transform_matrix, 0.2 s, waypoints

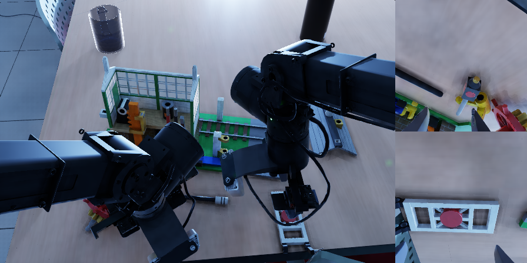R 324 -136 65, -3 -15 -99, 100 0 -3, 72. L 315 93 51, 45 5 -89, -46 87 -19, 36. Camera -55 22 601, 70 -2 -72, -3 -100 0
right matrix: -0.003 0.999 -0.034 0.324 0.989 -0.002 -0.146 -0.136 -0.146 -0.034 -0.989 0.065; gripper: 0.072
left matrix: -0.764 -0.458 0.454 0.315 -0.493 0.869 0.047 0.093 -0.416 -0.188 -0.890 0.051; gripper: 0.036

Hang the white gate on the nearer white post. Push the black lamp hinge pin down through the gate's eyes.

right matrix: -0.010 0.998 -0.055 0.319 0.987 0.001 -0.163 -0.139 -0.163 -0.056 -0.985 0.067
left matrix: -0.812 -0.401 0.425 0.306 -0.405 0.910 0.085 0.099 -0.421 -0.103 -0.901 0.056
